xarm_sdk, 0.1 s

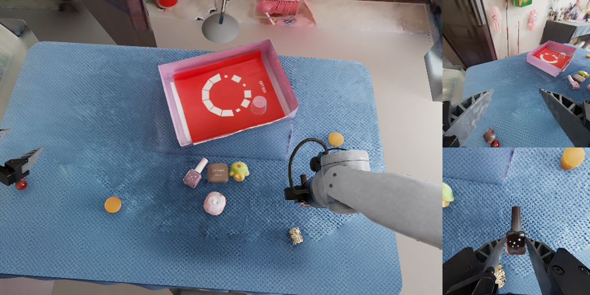R 332 -219 40, 16 2 -99, 13 -99 0, 34. L 363 392 194, 76 -33 -56, -40 -92 0, 83. Camera 103 -28 841, 39 3 -92, 6 -100 0
right.set_servo_cartesian([332.0, -218.7, 39.9, 180.0, -9.3, 7.5])
right.set_gripper_position(348)
left.set_servo_cartesian([363.4, 392.4, 194.1, -179.5, -55.9, -24.2])
left.set_gripper_position(850)

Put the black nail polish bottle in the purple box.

right.set_servo_cartesian([344.8, -210.3, 73.8, 180.1, -10.1, 7.7])
right.set_gripper_position(0)
